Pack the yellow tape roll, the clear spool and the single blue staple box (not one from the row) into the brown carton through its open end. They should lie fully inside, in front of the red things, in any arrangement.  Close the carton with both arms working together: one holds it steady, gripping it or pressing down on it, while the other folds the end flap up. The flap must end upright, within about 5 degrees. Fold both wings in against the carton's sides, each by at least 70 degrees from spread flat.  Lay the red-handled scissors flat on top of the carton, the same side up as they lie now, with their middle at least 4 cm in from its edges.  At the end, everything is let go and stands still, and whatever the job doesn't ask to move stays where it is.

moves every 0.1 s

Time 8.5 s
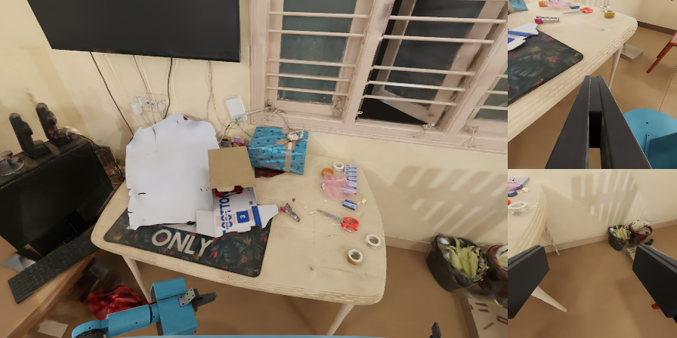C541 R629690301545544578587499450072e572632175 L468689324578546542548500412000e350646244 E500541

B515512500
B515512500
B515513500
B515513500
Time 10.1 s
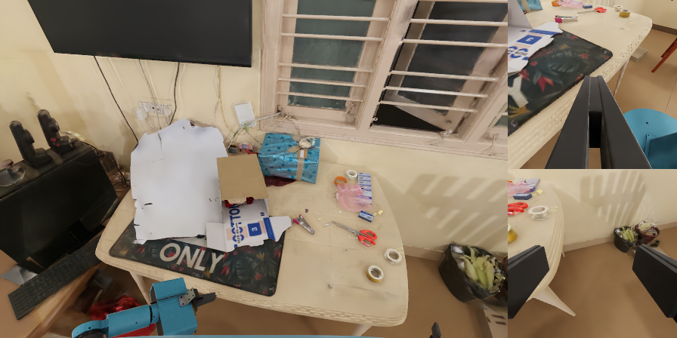C541 R632688300545544578586499450072e574630174 L471688323578546542547500412000e353644244 E500541

B515512500
B515513500
B515513500
B515513500
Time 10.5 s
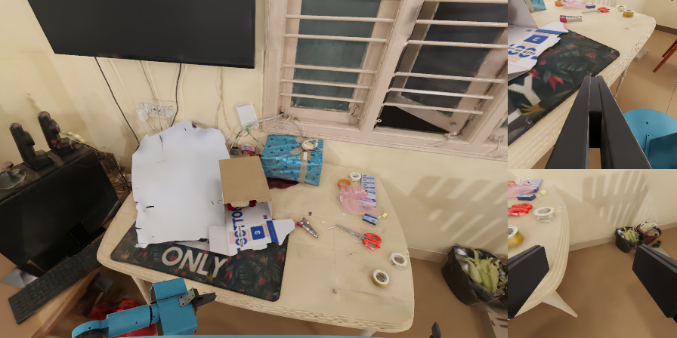C541 R632686300545544578587499450072e575629174 L471686322578546542548500412000e353642243 E500541

B516513500
B516512500
B515512500
B515512500
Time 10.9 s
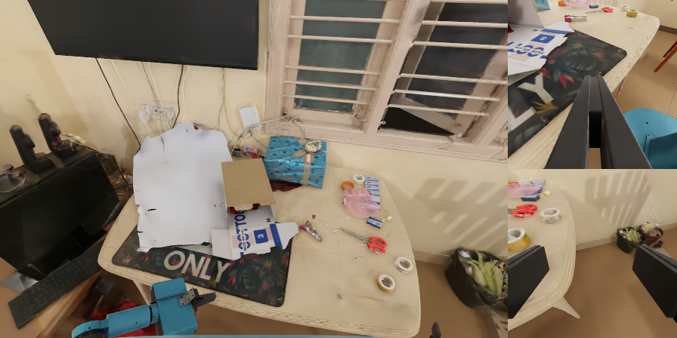C542 R632689299546544577586499449072e573632174 L472689324579546541546500411000e352645246 E500541

B515513500
B515513500
B515513500
B515513500
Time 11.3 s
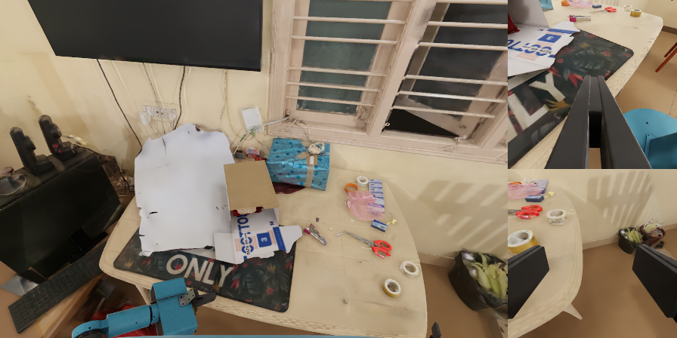C542 R630690298546544577586499449072e571632172 L470690323579546541546500411000e350646245 E500541

B515512500
B515512500
B515512500
B515512500
